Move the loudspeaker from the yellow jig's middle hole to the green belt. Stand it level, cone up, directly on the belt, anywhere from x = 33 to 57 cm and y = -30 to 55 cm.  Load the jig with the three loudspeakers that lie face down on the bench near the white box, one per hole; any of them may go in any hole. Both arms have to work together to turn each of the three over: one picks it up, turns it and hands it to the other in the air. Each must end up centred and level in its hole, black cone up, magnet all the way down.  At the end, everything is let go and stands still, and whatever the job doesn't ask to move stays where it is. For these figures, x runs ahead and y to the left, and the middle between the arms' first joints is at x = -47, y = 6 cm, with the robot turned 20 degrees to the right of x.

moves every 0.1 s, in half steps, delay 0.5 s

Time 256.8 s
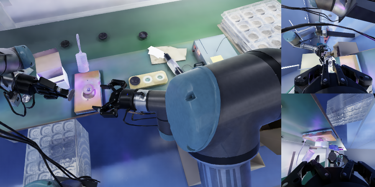C560 R449655338406526524476506403087 L424653341596524485476597503019

R472476497501504518500 L517484497497502483490
R474478501501504516500 L517486497498502486490
R478480503501504513500 L514486498498502489490
R480482503502502511500 L514488498499502492490
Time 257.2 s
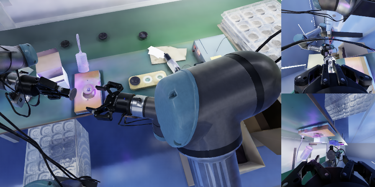C560 R445651336405514527473503404087 L427650340598512483488599502019

R482484504501502508500 L511488498498502493490
R483484503501502508500 L511490498499500494490
R486488502501502508500 L510492500
R488488503 L510492500
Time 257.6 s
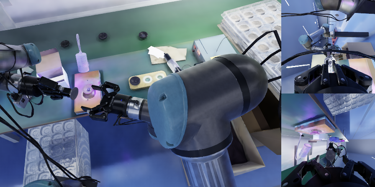C560 R441649336404507529471501404087 L429648339598505482495600501019

R489490502 L508492499
R489490502 L508494499
R489490502 L507492498
R492492501 L507494498
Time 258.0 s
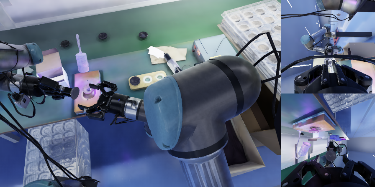C560 R439647336405503530470501405087 L430646339598501481499600500019

R492492501 L507494498
R492492501 L507494498
R492490501 L506494499
R493490502 L506494499
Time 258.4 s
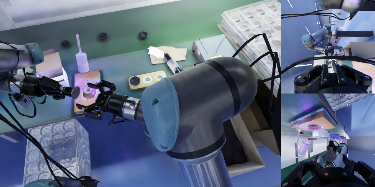C560 R438646337405501530470500405087 L431646339598501482499600500019

R493488502 L506494499
R494490501 L506494499
R494488501 L506494499
R493490500 L506494499
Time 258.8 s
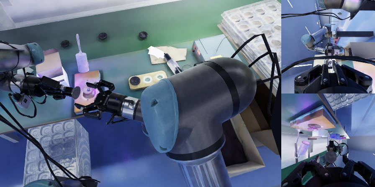C560 R437645337405501531469500405087 L432645339598501482500600500019

R492490501 L506494499
R492490501 L506496499
R494490501 L506496499
R494490501 L506496499
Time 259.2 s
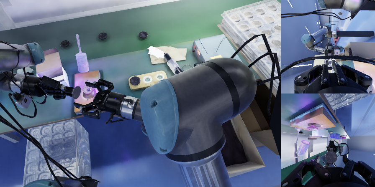C560 R436645337405501531469500405087 L432645338598501482500600500020

R497492500 L503498500
R498494499 L503498500
R498494499
R498494499
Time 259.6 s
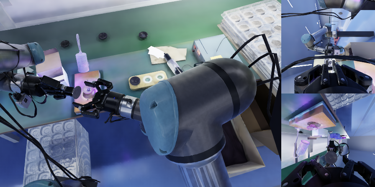C560 R435644338405501531469500405087 L433644338598501482500600500020

R498494499
R500496500
hold
hold
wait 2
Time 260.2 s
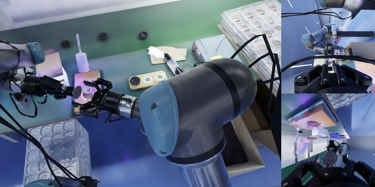C560 R435643338405500530470500405087 L433644338598501482500600500020

R503502500500500500460
R504502501500500500460
R506502499500500500460
R506502499
R506504499500500500460
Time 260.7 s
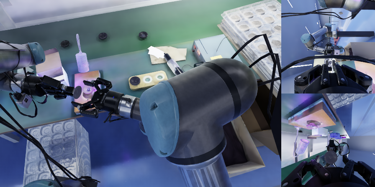C560 R435643338405500530470500405087 L434644338598501482500600500020

R503502500500500500460
R503502500500500500460
R503502500500500500460
R503502500500500500460
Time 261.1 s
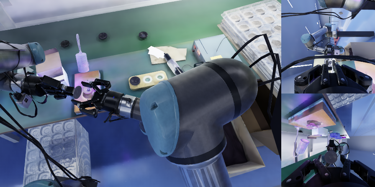C560 R435643338405500530470500405065 L434644338598501482500600500020

hold
hold
hold
hold
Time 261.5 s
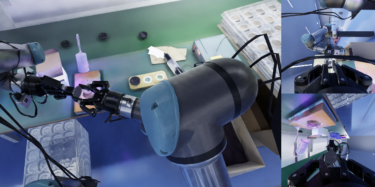C560 R435643338405500530470500405049 L434644338598500481500600500020

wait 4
L499500502500500500536
L499498502500500500536
L499498502500500500536
R502500501 L499498502500500500536
R513504499 L489500505500500500533
R524506498 L478502506500500500516
R534508500500500497490 L467506508500500503500
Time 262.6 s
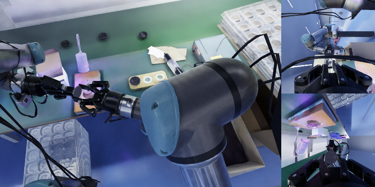C560 R435643337405500530470500405049 L434644338598500481500600500019

R542510504499498494490 L460510510501500506500
R544510508500498493490 L457512511501500508500
R543512512500496490490 L455514511503500512500
R543514516499496487490 L455516511504498515500
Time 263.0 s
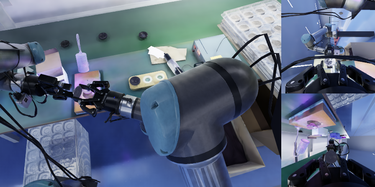C560 R436643337405500530470500405049 L433644338598500481500600500055

R541516518498496486490 L454516508504498518500
R539516521497494483490 L454518508505498521500
R539518524499494482490 L454518508503498522500
R538518526499492482490 L454518508505498524500
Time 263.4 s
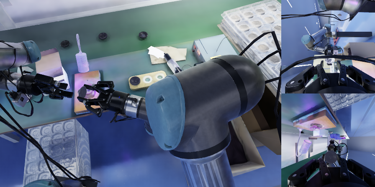C560 R440644338405502530470501405049 L429644339598502481498600500055

R538518526500492480490 L454518508505496526500
R538518526498492479490 L454520508505496526500
R538518526499492477490 L455520507505496526500
R538520526499492477490 L455520507506496529500
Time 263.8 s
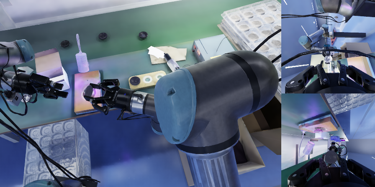C560 R445646340404507528472502404049 L423647340598509482491600502055

R538520526498492476490 L455520507506496529500
R537520524498492476490 L455520507508496530500
R537520524499490474490 L455520507506496532500
R538520526499490474490 L455522507506496532500
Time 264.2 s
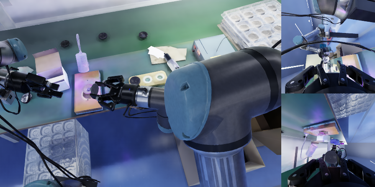C560 R450648343404516525475504403049 L418649342597520484480598504055

R538520526500490473490 L455522507506496532500
R539520524498490472490 L454522508507496535500
R539520524498490472490 L454520508507496535500
R539520524498490472490 L454520508507496535500
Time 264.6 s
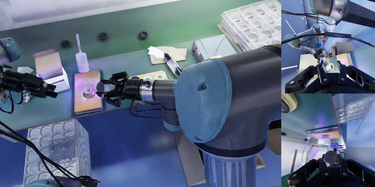C560 R454650346406525522479505402049 L413651342594532486469595506055

R539520524498490472490 L454520508507496535500
R538520526498490472490 L452520507508496536500
R538520526498490472490 L452520507508496536500
R538520526500490470490 L452520507508496536500
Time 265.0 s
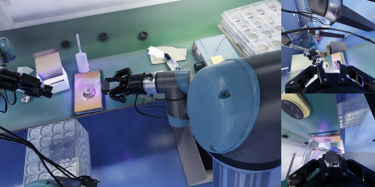C560 R459653350408536518484507402049 L407654343589545488456590508055

R538520526498490469490 L452520507507496538500
R538518526498488469490 L452520507507496538500
R540518527498488469490 L454520508507496538500
R540518527498488469490 L454520508508496536500
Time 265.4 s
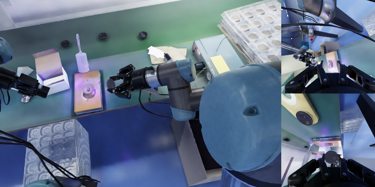C560 R463655353413547514489508401049 L402657344581557491443582509055

R540518527500490470490 L454520508508496536500
R540518527500490470490 L454520508508496536500
R540518527500490470490 L454520508508494536500
R540518527498490472490 L455520507507494535500
